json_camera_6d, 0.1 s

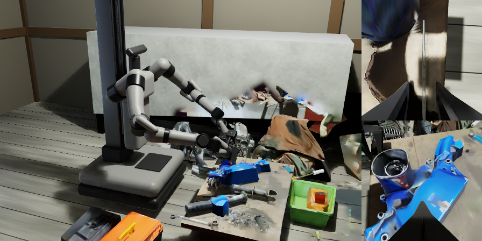R 251 174 1673, 43 30 85, 85 18 -49, 0. L 231 203 1925, -15 98 -16, -96 -10 26, 31. Base. Camera 882, 0 -94 -34
{"right": {"position": [0.251, 0.174, 1.673], "rotation": [0.300, -0.937, 0.177, 0.854, 0.181, -0.489], "gripper": 0.000}, "left": {"position": [0.231, 0.203, 1.925], "rotation": [-0.239, -0.189, -0.953, -0.960, -0.102, 0.261], "gripper": 0.031}, "base": [0.000, 0.000, 0.000]}

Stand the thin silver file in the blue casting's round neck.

{"right": {"position": [0.251, 0.174, 1.672], "rotation": [0.301, -0.937, 0.179, 0.853, 0.180, -0.489], "gripper": 0.000}, "left": {"position": [0.230, 0.205, 1.927], "rotation": [-0.243, -0.189, -0.951, -0.959, -0.101, 0.265], "gripper": 0.031}, "base": [0.000, 0.000, 0.000]}
